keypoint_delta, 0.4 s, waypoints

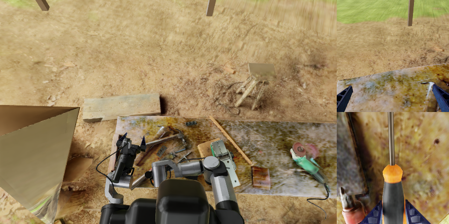R -50 1308 168, 2 99 14, 51 11 -85, 29. L -190 1123 374, 17 27 95, 98 1 -18, 103. Camera 1327, 1 91 43, 100 -1 0

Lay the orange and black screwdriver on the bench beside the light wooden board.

R524444523514503475485496526
